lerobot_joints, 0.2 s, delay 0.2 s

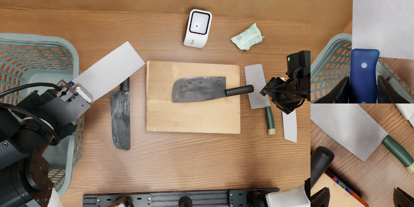R joints 1 115 102 -78 8 42, 381 -273 146, -3 -14 -99, -66 -74 12, 66. L joints 28 94 118 -79 22 75, 358 367 375, 64 -9 -76, -63 -63 -46, 27. Camera 296 205 851, 9 -9 -99, -1 -100 9
{"right_j1.pos": 0.5, "right_j2.pos": 115.1, "right_j3.pos": 102.3, "right_j4.pos": -78.0, "right_j5.pos": 8.0, "right_j6.pos": 41.5, "right_grip.pos": 70, "left_j1.pos": 28.0, "left_j2.pos": 93.9, "left_j3.pos": 118.3, "left_j4.pos": -79.3, "left_j5.pos": 22.0, "left_j6.pos": 75.3, "left_grip.pos": 29}

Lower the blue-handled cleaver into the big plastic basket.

{"right_j1.pos": -15.0, "right_j2.pos": 107.0, "right_j3.pos": 86.1, "right_j4.pos": -68.8, "right_j5.pos": 0.7, "right_j6.pos": -21.3, "right_grip.pos": 73, "left_j1.pos": 44.4, "left_j2.pos": 94.7, "left_j3.pos": 117.2, "left_j4.pos": -80.2, "left_j5.pos": 17.5, "left_j6.pos": 58.1, "left_grip.pos": 0}
